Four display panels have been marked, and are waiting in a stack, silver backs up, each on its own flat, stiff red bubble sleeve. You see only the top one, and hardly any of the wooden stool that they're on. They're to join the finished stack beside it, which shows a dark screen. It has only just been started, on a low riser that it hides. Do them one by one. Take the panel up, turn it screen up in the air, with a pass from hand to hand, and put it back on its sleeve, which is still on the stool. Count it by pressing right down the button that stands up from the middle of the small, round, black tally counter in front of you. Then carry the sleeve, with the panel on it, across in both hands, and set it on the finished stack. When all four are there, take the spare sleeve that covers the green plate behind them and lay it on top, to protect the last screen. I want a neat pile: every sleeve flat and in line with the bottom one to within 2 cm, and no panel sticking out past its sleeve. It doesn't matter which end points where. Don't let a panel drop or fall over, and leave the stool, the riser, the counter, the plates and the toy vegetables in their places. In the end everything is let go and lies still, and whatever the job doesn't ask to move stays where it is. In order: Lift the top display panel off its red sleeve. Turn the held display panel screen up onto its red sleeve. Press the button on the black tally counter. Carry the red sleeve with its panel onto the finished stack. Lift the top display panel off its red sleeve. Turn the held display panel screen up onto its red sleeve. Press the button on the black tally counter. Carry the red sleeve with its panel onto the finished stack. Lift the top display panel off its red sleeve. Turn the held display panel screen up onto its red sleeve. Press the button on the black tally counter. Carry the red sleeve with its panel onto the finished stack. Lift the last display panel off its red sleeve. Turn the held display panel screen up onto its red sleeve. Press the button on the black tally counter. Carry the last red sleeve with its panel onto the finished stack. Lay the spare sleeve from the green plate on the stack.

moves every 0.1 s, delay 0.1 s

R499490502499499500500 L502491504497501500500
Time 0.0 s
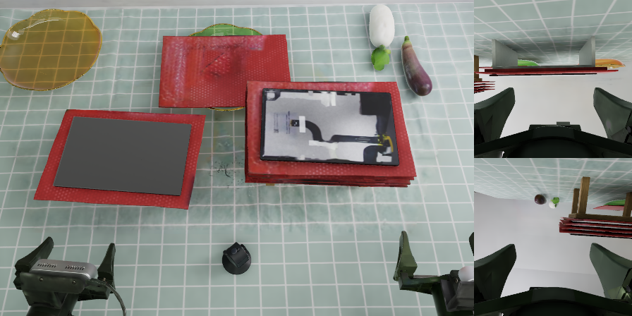C565 R580670295506525597400507504100 L435677295509539592401498511100

R498480505497499499500 L505481509493502501500
R491462519487495499491 L517461521487507501500
R486450532477491497491 L528445532484512501500
R477454552470485497488 L545445541482520501500
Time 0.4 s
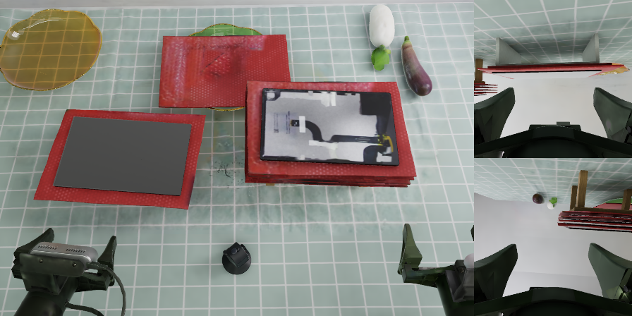C565 R578662298503533594400507501094 L437671298512549586401498515100

R471465565466482498492 L557452544482525501500
R465483575468478500489 L569465544483529499500
R464494578470477502492 L575472543484530498500
R464507578476475503488 L578481542486530498495
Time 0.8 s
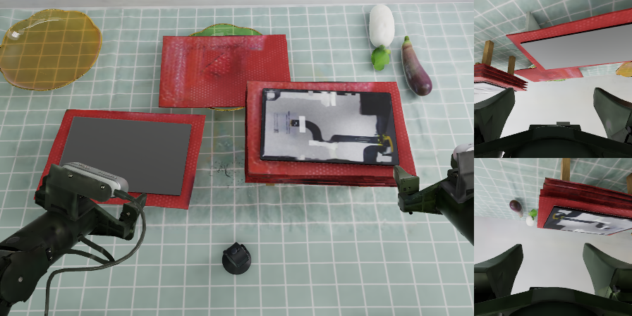C565 R570649320487563576402505479079 L455655313532565569409501541100

R462513576479474505492 L580485542488530497495
R463524575482473507489 L582491541491529496500
R463527572485473509492 L583494540492528495500
R468532561488475510490 L583497538495527493500
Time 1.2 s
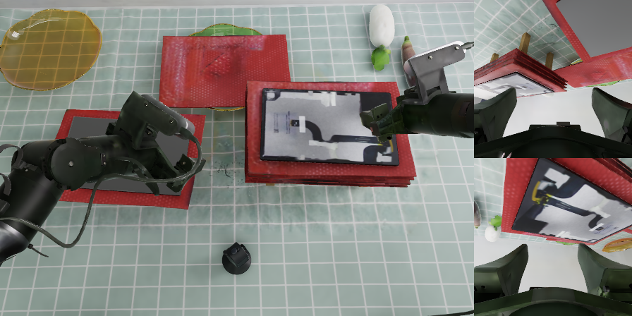C565 R558654347465578551412491453065 L481653329551573545426510567095

R473534551491477511493 L583500538496527492500
R483525531494485508500 L582505537498527490500
R491515516497491505500 L582508536500527489500
R497505506499496502500 L580513535503528487495
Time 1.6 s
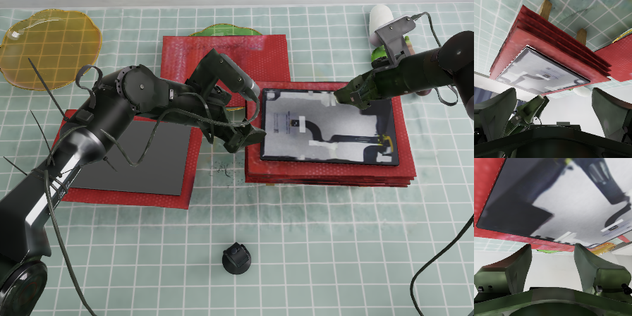C565 R550665363448578534425477437057 L507655343567570525450518584095

R499500502 L580516534505529484495
L570518529507526484500
L560518523508523484500
L540511512506515489500
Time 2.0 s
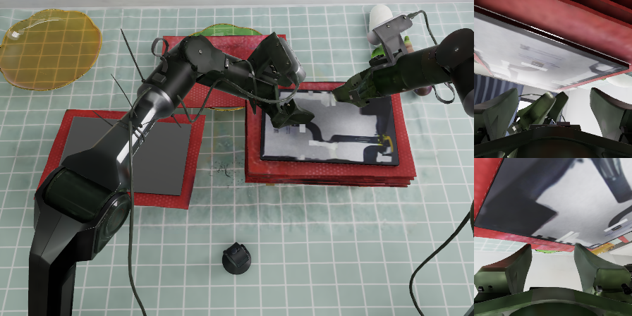C565 R550665364447578533426477436057 L531664357581558508478518596091

L524503504504509492500
L512495498502505495500
L507491496501503497500
L505491495500503497500
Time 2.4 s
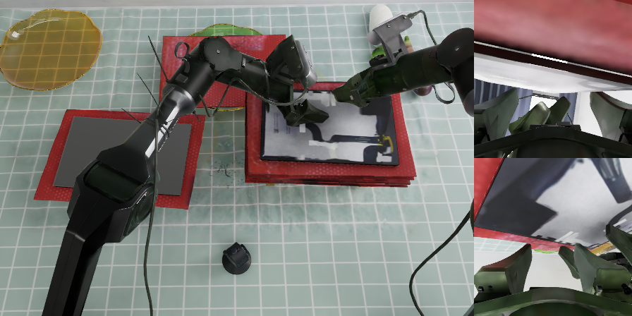C565 R550665364446578533427476436057 L539668360585553503487515598091

L504492495500503498500
L504494495500502498500
L503495495
L503496496
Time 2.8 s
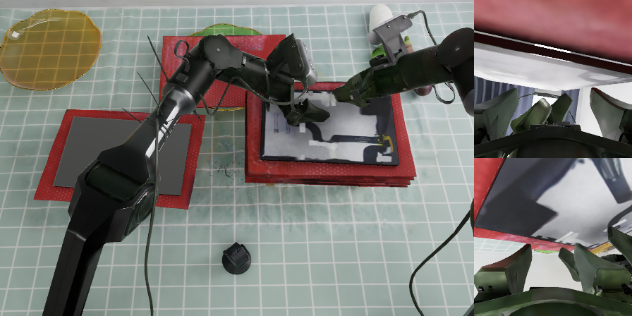C565 R550665364446577533427476436057 L539667360585552502489515598091

L502497496
L501496498
L500497499
L500497499
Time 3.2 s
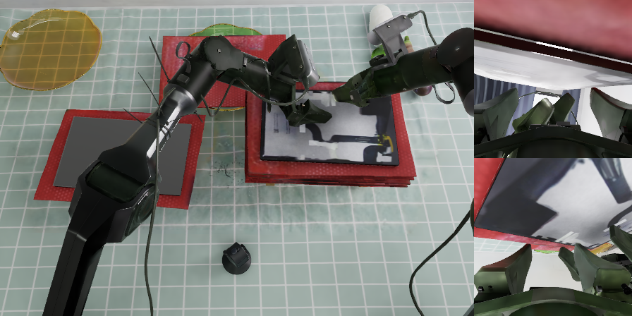C565 R550665364446577533427476436057 L540667359586551501489516598091

L500497499
L500498500
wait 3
R500502501 L499501501500501500500
R500504502 L499503501
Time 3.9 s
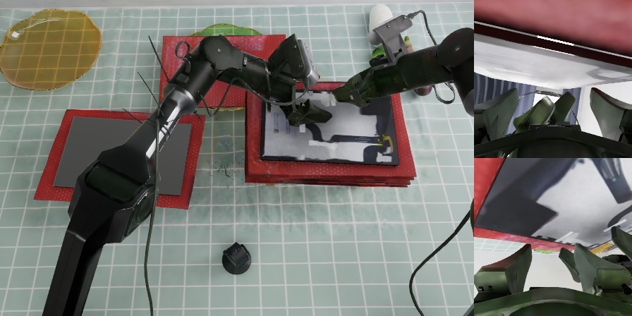C565 R550665364446577532427476436057 L540666359586551501490516598091

R500508502 L499508502500503500500
R500511503 L499514503500503500500
R500513502 L499517503
R500515502 L498518504500502500500
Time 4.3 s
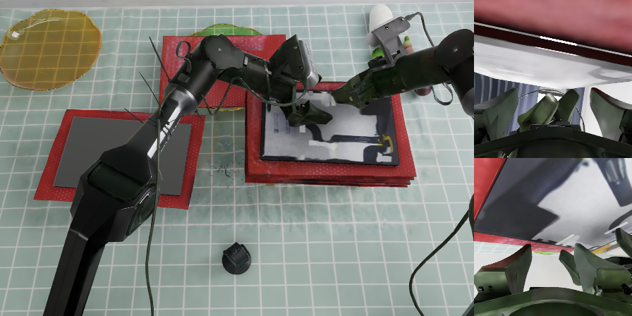C565 R549667364445577531428475435057 L540667358586551498493515599091

R501513502 L498515501
R501509502 L497513497499501501500
R501508501 L496512489499502501500
R501507501 L496509481498502501500
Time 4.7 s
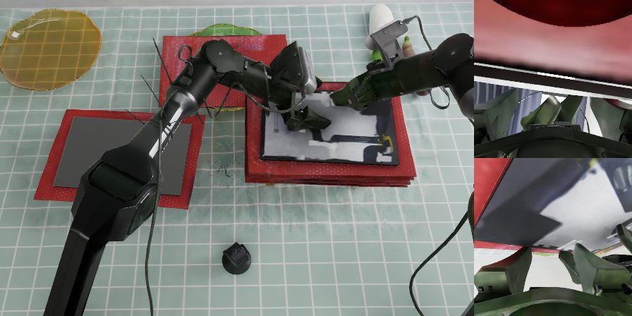C565 R549669364445577531429475434057 L540669357587550497496514599091

R501507501 L496508476498503501500
R501507501 L496508473498503501500
R501507501 L497507470498505502500
R501507501 L498506469498505502500
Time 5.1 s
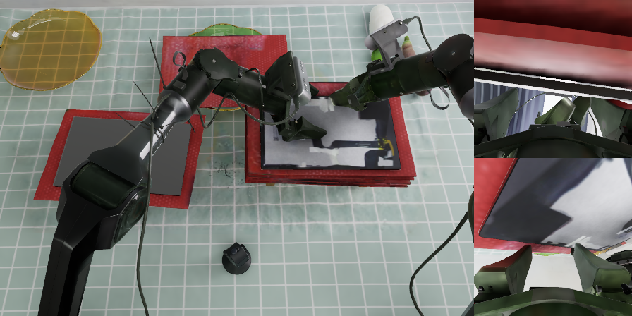C565 R549669364444577532428475435056 L538669351587550496497513599091

R501507501 L500505475498505501500
R501506500 L501505481498504501500
R501506500 L502505488498503501500
R501506500 L502505490498503501500
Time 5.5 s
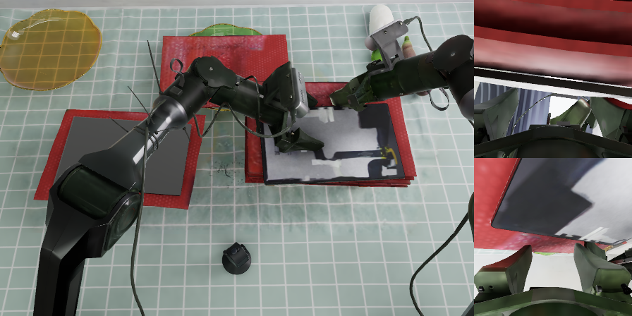C565 R549669364444577532428476435056 L537669346586550493500513599091

R501506500 L503505491498503501500
R501506500 L503505491498503501500
R501506500 L503505491498503501500
R501506500 L503505491498503501500
R501506500 L502505491498502501500
R501506500 L502505492498502501500
R501506500 L502504493
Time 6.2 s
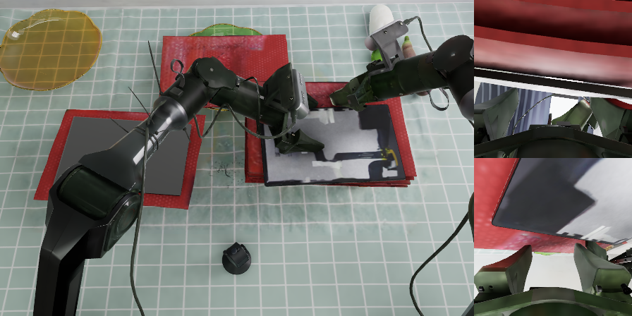C565 R549669364445577533428476435056 L537669345586550493501514599091

R501506500 L501504495
R501505500 L501503496
R501505500 L501503496
R501505500 L501503497
R501505500 L500503498
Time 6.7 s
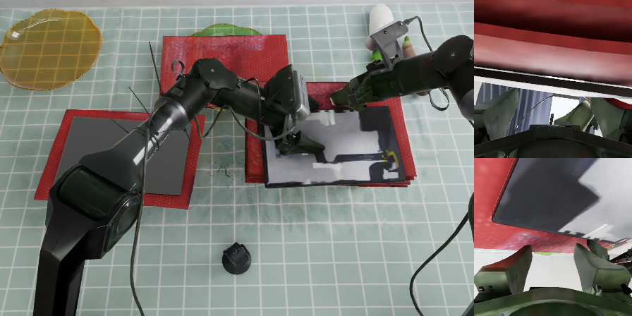C565 R549669364445577533428476435056 L537669344586550492501514599091

R501505500 L500503498
R501505500 L500503498
R501505500 L500503498
R501505500 L500502498
R501505500 L500502496
R501505500 L500502494
R501505500 L501503492
R501505500 L500503492
R501505500 L500503495
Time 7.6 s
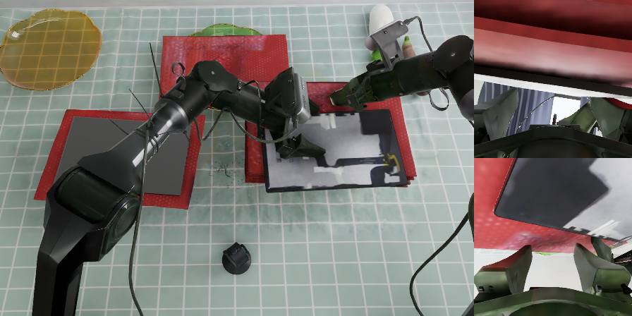C565 R549669364445577533428476435056 L537669342586550491502515599091

R501505500 L500503499
R501505500 L500503502
R501505500 L500503502
R501505500 L500503502
R500505500 L500503502
R501505500 L500503502
R501505500 L500503502
R501505500 L500502507
R501505500 L499502511
R501504500 L499496519501498500500
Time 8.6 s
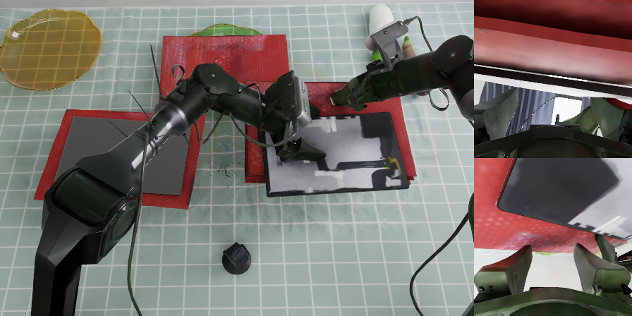C565 R549669364445577533428476435056 L537669341586550490503515599091

R501503500 L498491527501496500500
R501495500 L494478526500490500500
R500488499 L490466525499484500500
R500483499 L486460519492472499489
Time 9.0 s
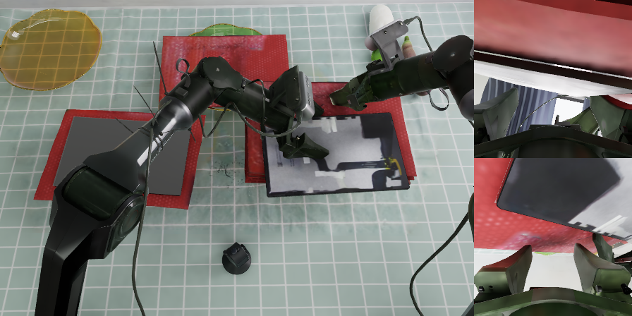C565 R549669365445577533428476435056 L539668341585551486503522598091

R500479499 L484456515487462499489
R499481498 L483459510483454496487
R498484497 L482464508481450494492
R494487497501497501500 L479469504480449490489
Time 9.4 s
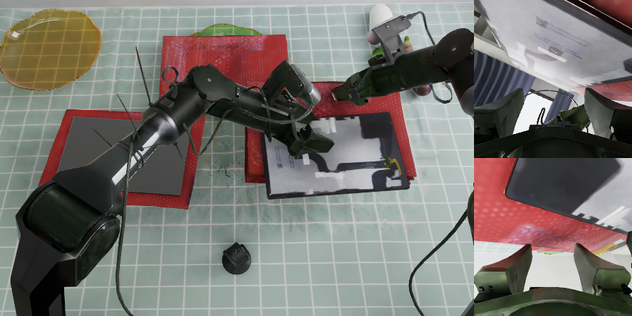C565 R550667366446578533426476437056 L536660337584553503471541586075

R491488498501496500500 L477470501480448487492
R481490501503494498505 L476471497481448483489
R474490503504492497505 L475471494481449479492
R467491503504491496507 L474474491482450475489
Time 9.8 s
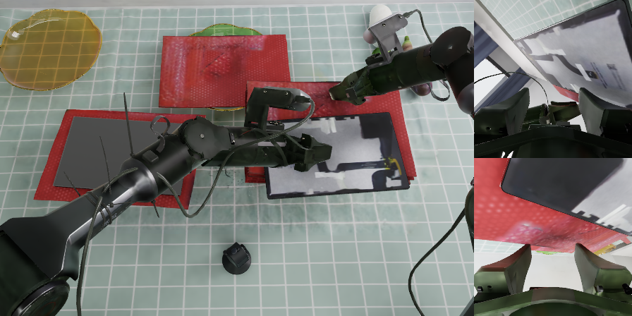C565 R548667366447578532428477435059 L532657327580553529440564548060

R467491505505491495500 L473476489482451472492
R468491506506492495506 L473482494485456474488
R479490505505495497500 L476481501491465476492
R479490506505495497500 L477482499492466473500
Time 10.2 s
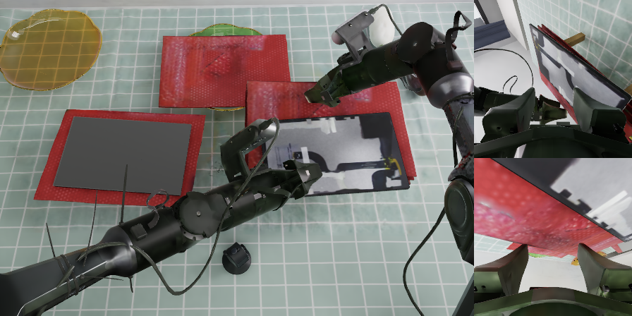C565 R537669367448580529433483427067 L527657315572547551445584501045

R480489506505495497500 L480484494493464467492
R481488506505496497500 L481487491491461462492
R487488503504497498500 L482497497493464465491
R493487502503498500500 L484505504496469470494
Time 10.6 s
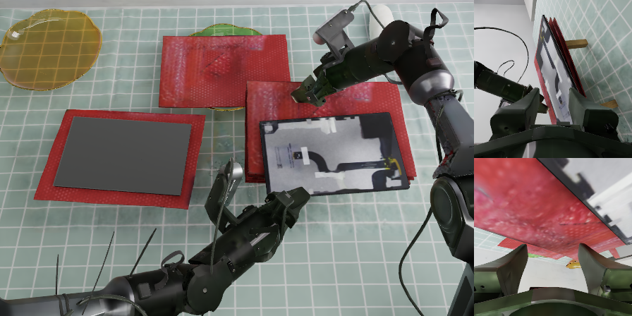C565 R532670369449581528437487424068 L524659306565537567475593473035

R497486501 L487516511501478482500
R499486502 L490520515504485489500
R499486501 L493512517507491494500
R499486501 L495503517508494495500
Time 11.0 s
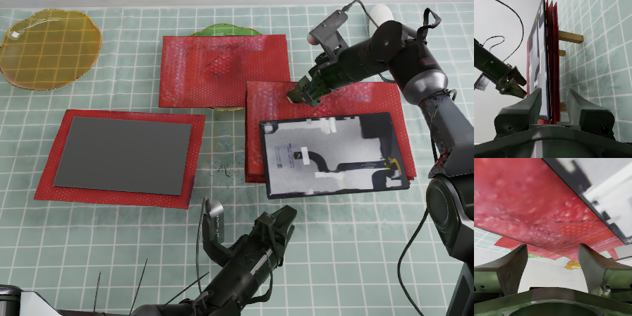C565 R530670369449581528437488423068 L522671304556533576496593463031

R499488500 L497491516508495496500
R500491499 L497484517508495496500
R500494498 L497481517508495496500
R500496498 L497481517508495496500
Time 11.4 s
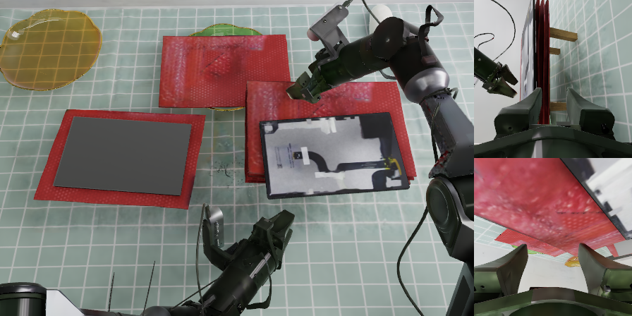C565 R530668369449581530438489423068 L521675303556533576497593462031

R500497499 L496481517508495496500
L496481517508495496500
L497483514507495497500
L498487511505496498500
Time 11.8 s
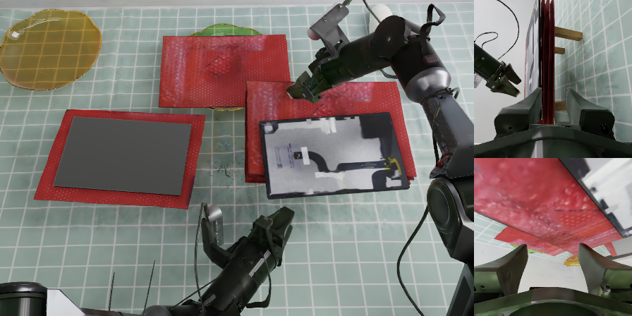C565 R530667369449581529438489422068 L521673305556529578499594466031

L500491507503498499500
L499496504
L499499502
hold
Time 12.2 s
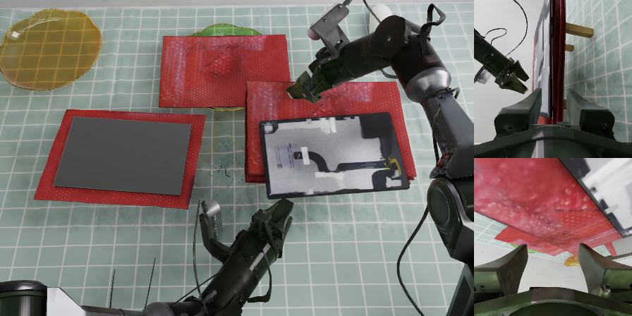C565 R530667369449581529438489422068 L521670307554525580501595469031

hold
L501500502
L503500505500499499500
L505502512
L508503517
L509504520
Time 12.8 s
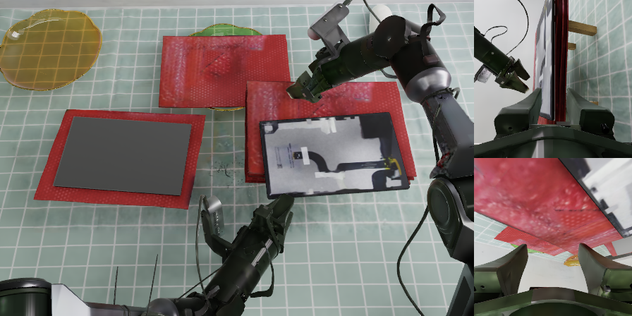C565 R530667369449581529438489422068 L521670310553525581502595470031

L510505519
L509506514
L508506511
L506503505499501500500
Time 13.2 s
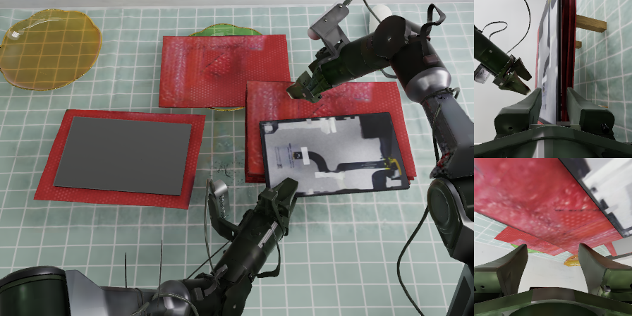C565 R530667369449581529438489422068 L523670317552524582503596471031

L504501501
L503494498501501501500
L502489498503501501500
L502484498504501501492
